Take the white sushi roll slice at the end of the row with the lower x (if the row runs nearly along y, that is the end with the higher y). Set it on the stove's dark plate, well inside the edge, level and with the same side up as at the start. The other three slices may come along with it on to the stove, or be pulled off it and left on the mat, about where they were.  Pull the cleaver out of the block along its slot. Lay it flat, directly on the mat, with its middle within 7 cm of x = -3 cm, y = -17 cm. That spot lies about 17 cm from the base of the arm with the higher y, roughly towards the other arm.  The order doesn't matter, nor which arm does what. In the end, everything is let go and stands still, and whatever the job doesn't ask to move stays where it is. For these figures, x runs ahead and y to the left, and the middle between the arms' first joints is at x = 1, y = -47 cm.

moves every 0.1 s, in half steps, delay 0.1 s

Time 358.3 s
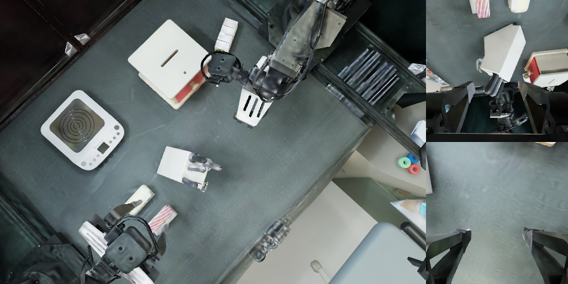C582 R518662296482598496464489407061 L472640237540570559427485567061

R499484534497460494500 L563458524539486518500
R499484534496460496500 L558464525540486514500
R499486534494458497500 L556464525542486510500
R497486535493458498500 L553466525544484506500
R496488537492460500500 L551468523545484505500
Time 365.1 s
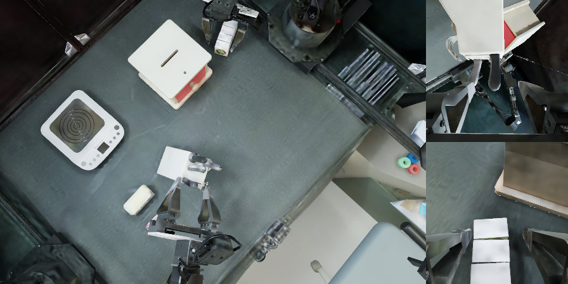C582 R504681344476573436594501466061 L490645252513527596422443526061

R514506492 L487526512
R513504493 L488526511
R514504492 L490522510
R514504492 L491518505
R514504492 L491516505
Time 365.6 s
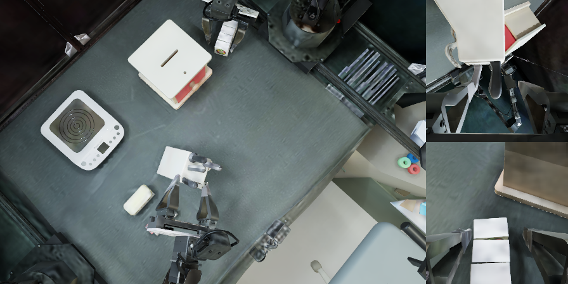C582 R504681344476573436594501466061 L489647253513527596422443526061

R514504492 L491514505
R514504492 L491514505
R510504496 L491514505
R506502497 L491514505
L491514505
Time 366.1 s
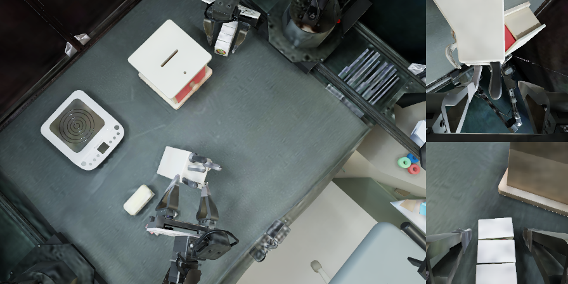C582 R505681343477573436594500466061 L489648253513527596423442526061

L494514505
L494514505
L494510505
L496510504
L496510504
L496508501
L496508501
L496508501
L497508503
L496508501
L497506503
L497506503
L497506503
L497506503
L497506503
L497506503
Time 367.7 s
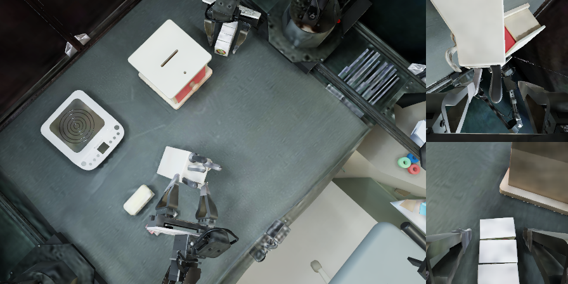C582 R506682343477573436594500466061 L488649254512527596423442526061

hold
hold
hold
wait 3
R499500501500500500460 L499500499500500500460
R500500500500500500460 L499500499500500500460
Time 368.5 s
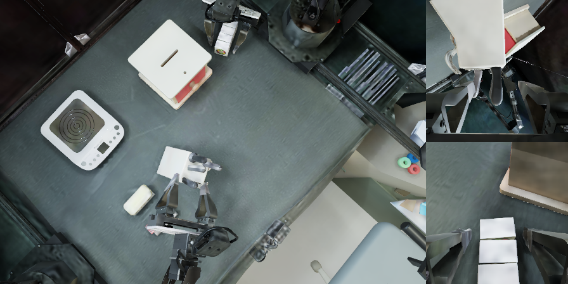C582 R506682343477573436594500466055 L488649254511527596423441526055

R500500500500500500460 L499500501500500500460
R500500500500500500463 L500498500500500500472
R500500500500500500463 L500498500500500500485
R500500500500500500463 L500498500500500500488
L500498500500500500488
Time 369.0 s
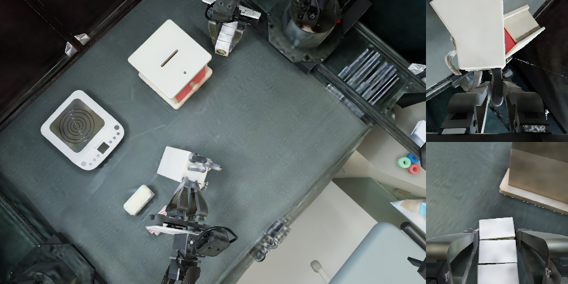C582 R506682343477573436594500466038 L488650254511527595423441526013

L500498500500500500488
R500486500 L506484497501500499490
R500470500 L512468495502500496490
R500454500 L524452491
R499446501 L537438487
R494440503 L549428482
R491436505 L553422478
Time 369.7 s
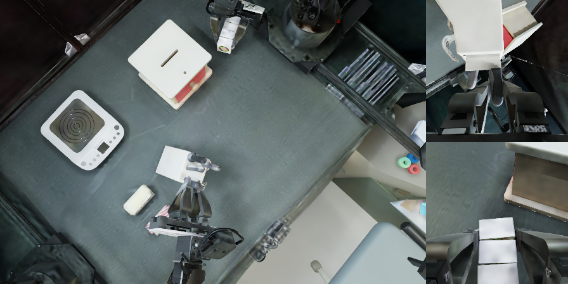C582 R507674342479573435594498466038 L490644254510527596424441525013

R490454507 L557418477502502493490
R490476507 L556416475502502493490
R488490508 L546430479500502494490
R486492508 L546432479500502494490
R487492507 L547428481500502494490
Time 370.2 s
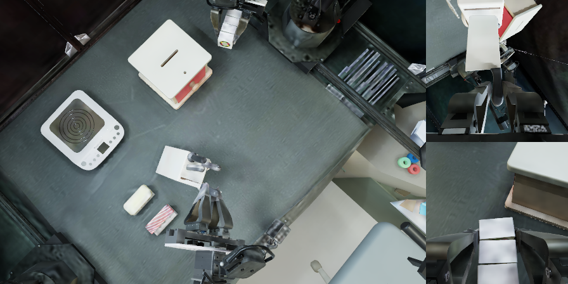C582 R508668342479573435594498467038 L500631250510527596423441525013

R487492507 L531450474500504500490
R487494507 L508482471497508506490
R488494508 L488508470492510518490
R488494508 L474520469489512526490
R488494505 L466526469485514533490
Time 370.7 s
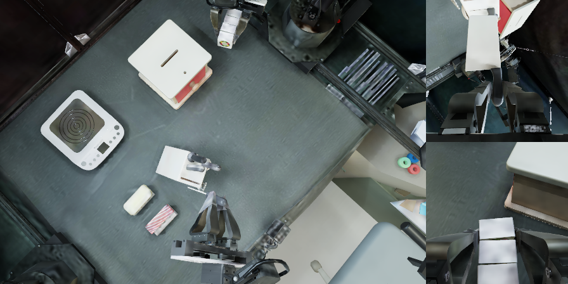C582 R507668342479573435594498467038 L501628246510531594429435529013

R488494505 L464528468482516533490
R488494505 L463530469482516533490
R488494505 L463530469482516533490
R488494505 L463532466480518535490
R488494505 L463532466479518533490
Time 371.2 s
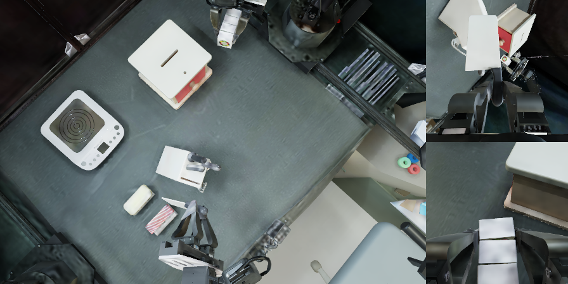C582 R507668343479573435594499467038 L492636241507547588455423545013

R493496504 L462532465479520530490
R496498501 L462534465479520530490
L462536465479522530490
L462536465478522532490
L460536463476522530490
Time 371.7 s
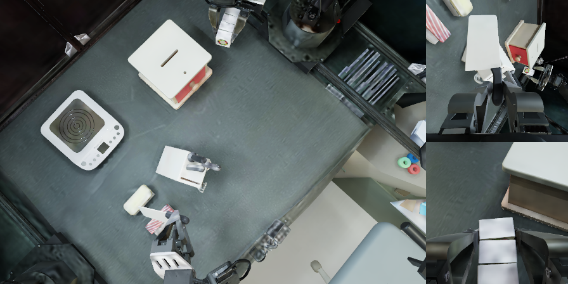C582 R506668343478573436594499467038 L481645235503562578484423562013

L458538463478522529490
L458538463476524527490
L460536466476522525490
L476524474484516515490
L480520478487514512490
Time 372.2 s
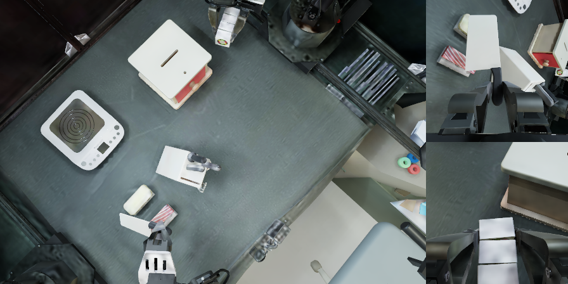C582 R506668343478573436594499467038 L471654228498575566512435575013

L480518481487514512490
L481518482487512512490
L485514484488510508490
L490510490491506505490
L492510491493506504490
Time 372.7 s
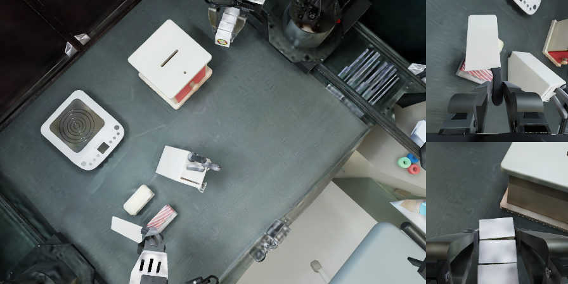C582 R506667343478573436594499467038 L466658224496581559525444579013

L493508493494506503490
L493506493494506503490
L493506493496506504490
L493506493496506504490
L493508493496506504490
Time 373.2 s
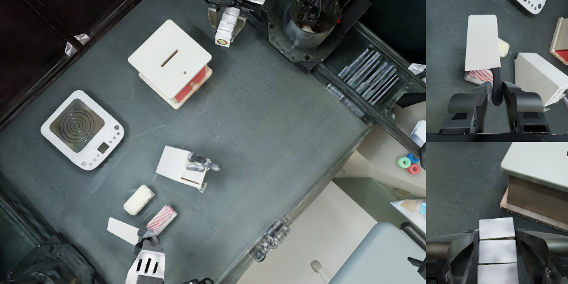C582 R506667343478573436594499467038 L464660223495583556530448580013

L500504494
L502502496
L504500499
L503500497
L503500497
L504500499
L504498499
L504500499
L504498499
L504498499
L504498499
L504498499
L504500499
L504500499
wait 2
R488474508 L495510488494506505490
R478450512500504500490 L484522480490512512490
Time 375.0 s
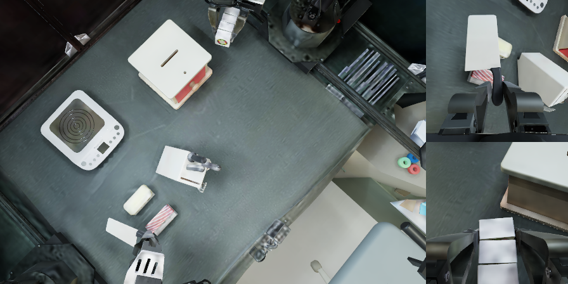C582 R506667343478573436594499466038 L463661222494584555533450580013

R463434510501510501490 L477528475485516516490
R455430504503514503490 L473532473482516516490
R450432500503514503490 L476530474484516515490
R444440487501514504490 L473530476483514513490
R437446479501516504490 L468530478481514515490
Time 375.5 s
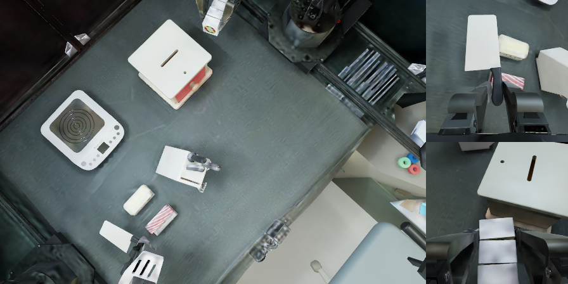C582 R497654344472574438590497456038 L457667217490588546548464580013

R436450475501516504490 L467530479481512515490
R432454468503516506490 L467532479481512515490
R428460463503518506490 L470532476481512515490
R426464462503516506490 L471532478481512515490
R425472460501516504490 L473534476482512516490
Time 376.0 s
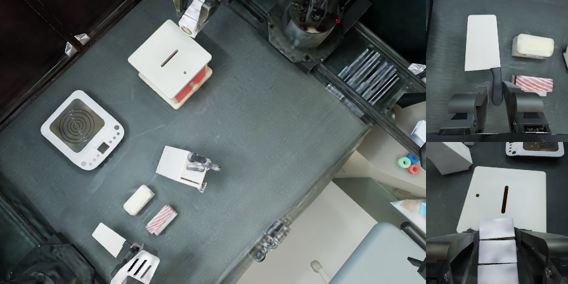C582 R483646338464574443583497444038 L451673212485593534560481578013

R424478459501518504490 L474534478482510516490
R427480459503518506490 L475534476482510516490
R427484456503518506490 L482536484488506514490
R425484455503518506490 L485540490492504512490
R443486468503512506490 L490532493494502508490
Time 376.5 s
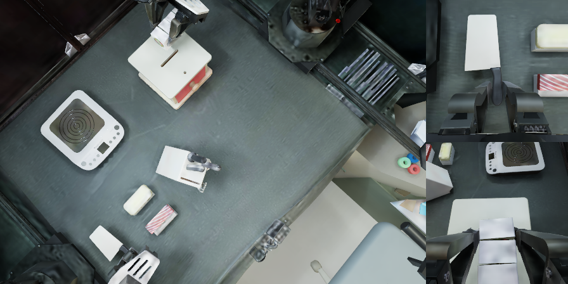C582 R468644329457575450573497432038 L447679208478594525567496574013

R468486483503504506490 L493532495497502506490
R483488497503500506490 L493534498
R489488500501500507490 L493526498
R490488501 L493514498
R492488500 L494508500
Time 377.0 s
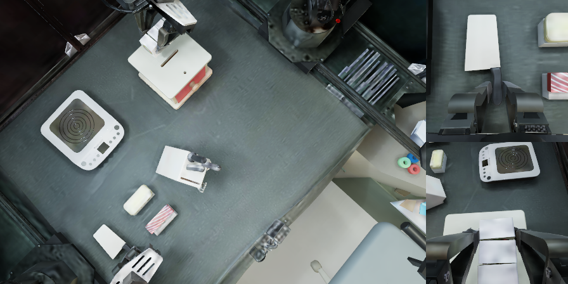C582 R464644326455575452571497429038 L446685207476594524568499573013

R493488501 L494506500
R494490500 L496506498
R493488501 L496504498
R494490500 L494504500
R494490500 L493504498
R468490486501508504490 L496504498
R445492467501514504490 L496504498
R441490462503514506490 L496504498
R437490458503512506490 L493504498
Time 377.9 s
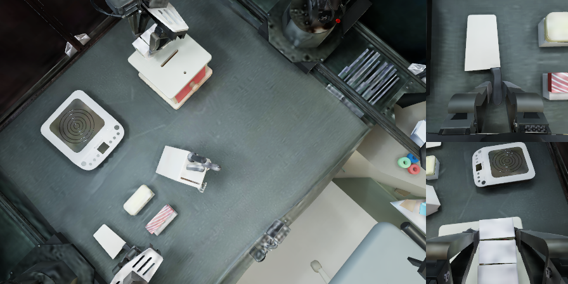C582 R458645323452576455566497425038 L446685207476594524569499573013

R429492459501516507490 L493504498
R424492453503518509490 L496504498
R442490464503512509490 L496502498
R443490462503510509490 L496504498
R433492463503514509490 L496502498
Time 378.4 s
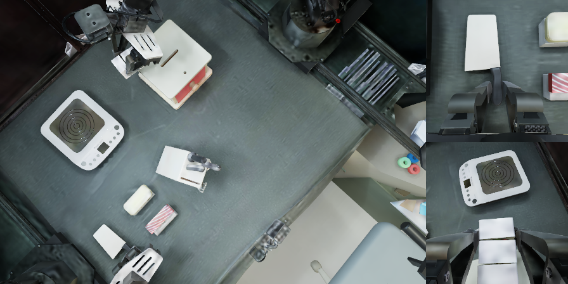C582 R446647314448576462556497417038 L446685207476594524568499573013

R425494455503516509490 L496502498
R443488462503510509490 L496502498
R442488464502510511490 L496502498
R435490462502514511490 L496502498
R427494453501516510490 L496502498
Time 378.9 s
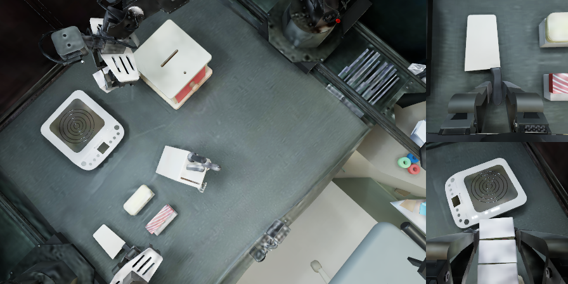C582 R434652307444577470544497410038 L446685207475594524568499573013

R446488463501508510490 L499502499
R445486464502508511490
R435490462501514510490
R428494455501516510490
R446488463503508509490
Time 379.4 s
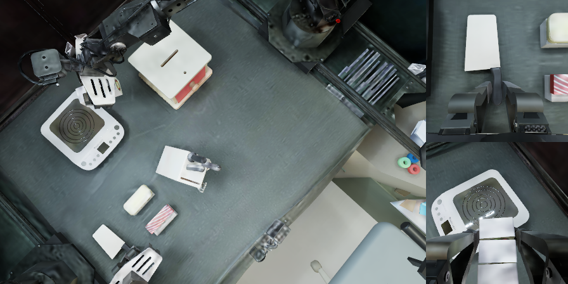C582 R421657300440577478532498405038 L446685207475594524568499573013

R446490465504508510490
R438494462501512510490
R429498456501514510490
R448486464501508510490
R459490470500504511490
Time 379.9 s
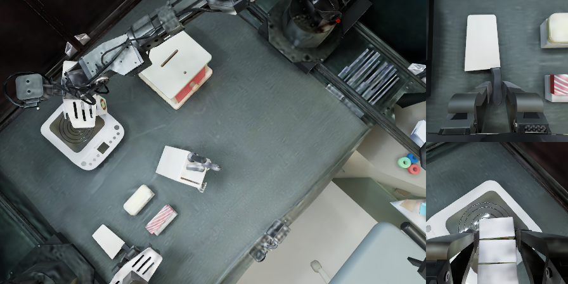C582 R410665293439578487521500402038 L446686207475594524568500573013

R461494476500502511490
R463496477498500510490
R474492483498500510490
R482486487498498510490
R486482488498498510490
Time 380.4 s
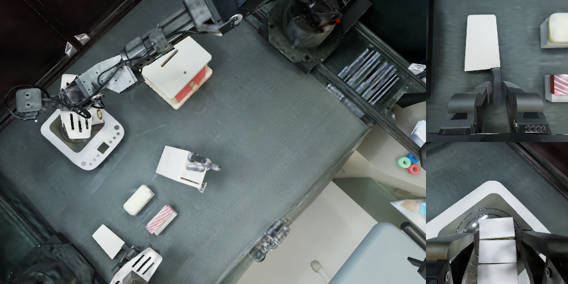C582 R405672290438578489518501402038 L446686207475594524568500573013

R490484490498498510490
R493486493498498507490
R496490493500496506490
R497494494
R497498494
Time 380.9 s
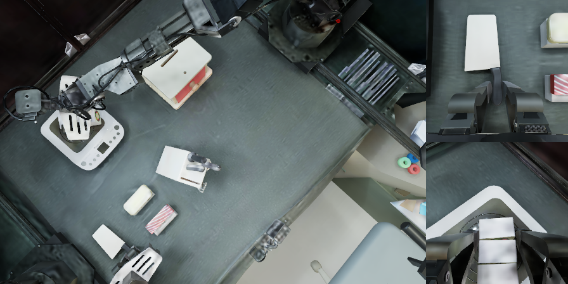C582 R403672289436576488518500402038 L446686207475594524568500573013

R499502496
R502506496
R503506497
R504506499
R504506499
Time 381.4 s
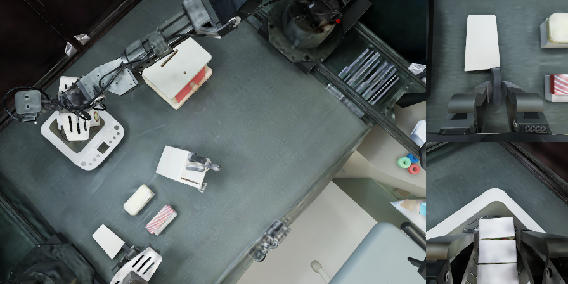C582 R402672289434575488519500402038 L446686207475594524568500573013

R506506500
R506506500
R506506500
R506506500
R506506500
R504504499
R506506500
R504504499
R504504499
R504504499
R506506500
R506506500
R504504499
R504504499500500500524 L501500501500500500525
R506506500501500499524 L500500500500498500525
R506504500503500500520 L500500500500500500519
R500482497501498504505
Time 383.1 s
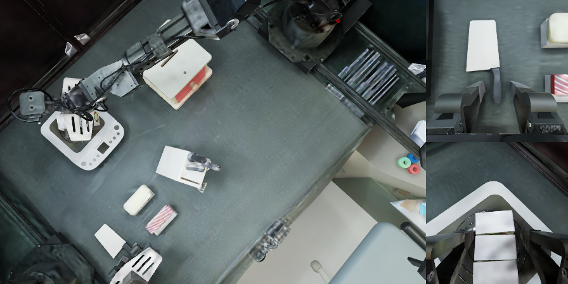C582 R403676289436576489518500402057 L446686207475594524568500573034

R502484493
R502482493
R502484493
R516442496 L512466495500500497500
R530402500 L522434491499502496500
R545384510500496506500 L529414490499502496500
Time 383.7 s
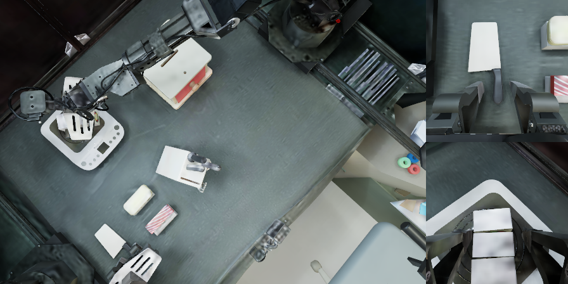C582 R405675290437577490517501401059 L445683207474594524568500574036

R546374517497496511500 L527414488
R539396521497496511500 L519440491
R526420519497496511500 L516464494
R518436516498496510500 L516480496
R514442515498498510500 L514484498
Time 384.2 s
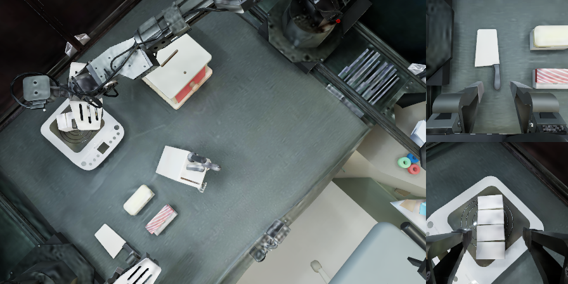C582 R414664293438578489518500402059 L448671205474594523567500574036

R506444516500498511500 L511486498
R504446513498498510500 L513488496500502494500
R504446513498498510500 L513488496500502494500
R504448513498498510500 L511488498
R504446513500498511500 L513488499
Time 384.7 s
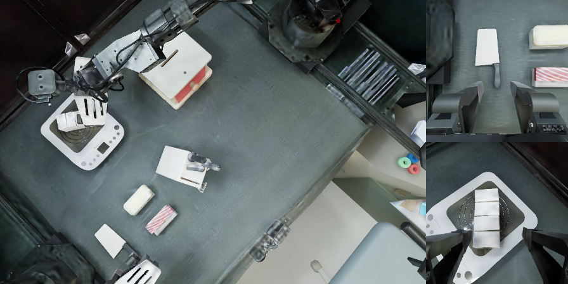C582 R418662296438578489518500402059 L448670205475594524568500574036

R501446510500498511500 L513490499
R497448506498498510500 L513490499
R494452505498498510500 L513492499
R493452504497498511500 L513492499
R494454505498498510500 L513492499
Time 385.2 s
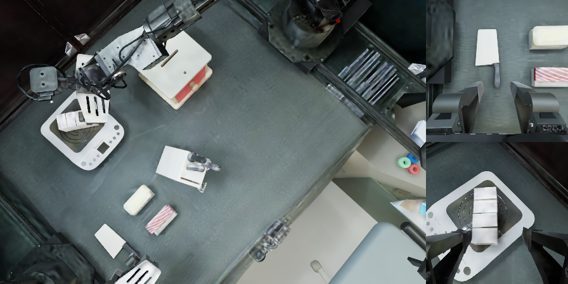C582 R419661297438578489518500402059 L448669205475594524568500574036

R494454505498498510500 L513492499
R496454504498498510500 L513492499
R496454504498498510500 L513492499
R493454504498498510500 L509494497
R493452504498498510500 L504496499
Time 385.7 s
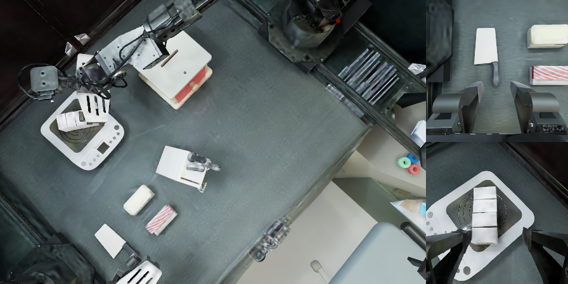C582 R419661297438578488518500402059 L449669205476594524568499573036

R493454504498498510500
R493454504500498511500
R494452503500498511500
R493452504498498510500
R500500500500500500500 L500500500
L500500500
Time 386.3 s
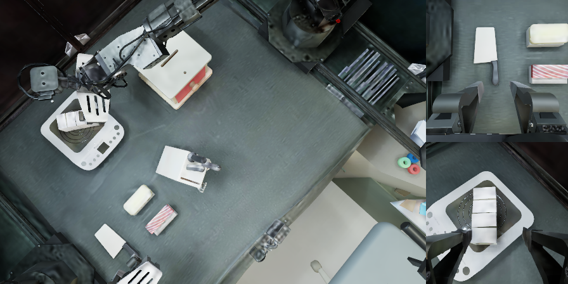C582 R419662297438578489519500402059 L449668205476594524568499573036

R499496501
R494480500
R494476500
R494474500
R494474500
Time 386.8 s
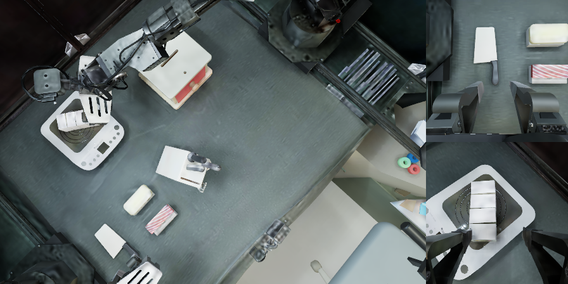C582 R419664297440579489518501402059 L450668205477594524568498573036

R494474500500498506500
R499444501500498506500
R501416501498500507500
R525396512497500508500
R546390520498498510500
R557416523500496508500
R553444522498496507500
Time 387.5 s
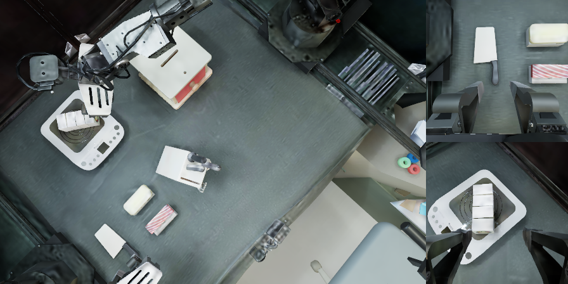C582 R425654300440579490517500401059 L450668205477594524568498573036

R543460517500498506500
R535466514500498506500
R524470511500498506500
R521472505498498507500
R518474505498498507500
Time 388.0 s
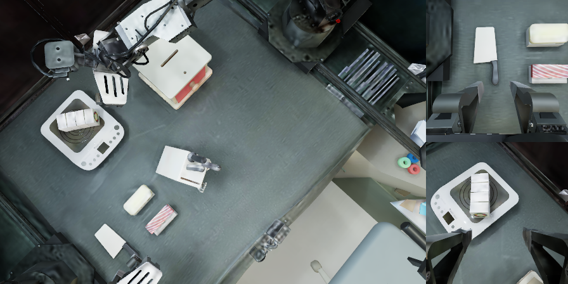C582 R433650304440579490518501402059 L450668205477594524568498573036

R515474505498498507500
R514474501498498507500
R513476502497498506500
R513478502
R513476502
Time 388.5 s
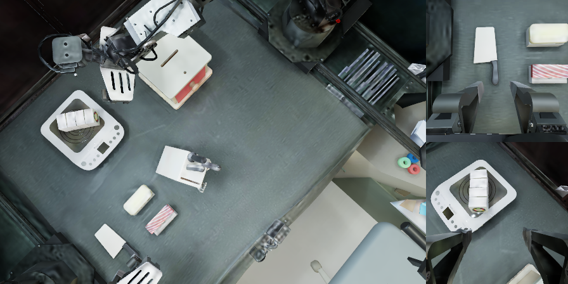C582 R436649305439579489517500402059 L450668205477594524568498573036

R508478500500498506500
R504478499500498506500
R501480499500498506500
R501480499
R501480499
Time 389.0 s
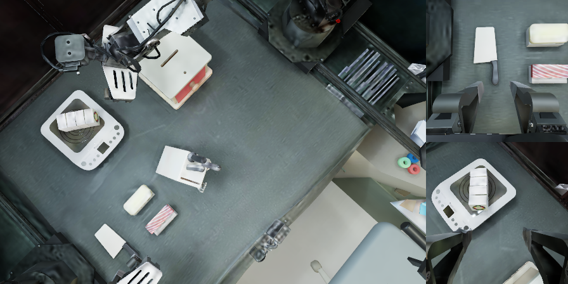C582 R437649306439579489517500402059 L450668205477594524568498573036

R501480499
R501480499
R502478496500498506500
R500484497
R502492496
R503494497
R503496497
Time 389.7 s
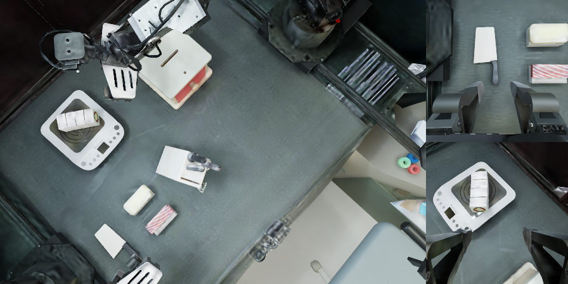C582 R437647306438578489518500402059 L450668205477594524568498573036

R501494499
R501496499
R500494497
R500494497
R500494497
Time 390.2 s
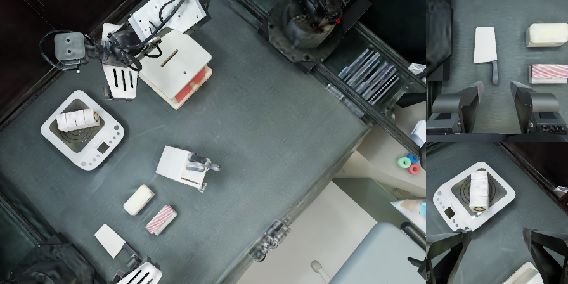C582 R437647306438578489518501402059 L450668205477594524568498573036

R500494497
R500494497
R500494497
R500494497
R500494497
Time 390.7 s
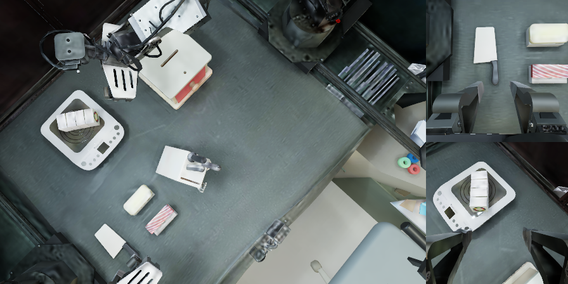C582 R437647306438578489518501402059 L450668205477594524568499573036

R500494497
R500494497
R500494497
R500494497
R500494497
R500494497
R500494497
R500494497
done
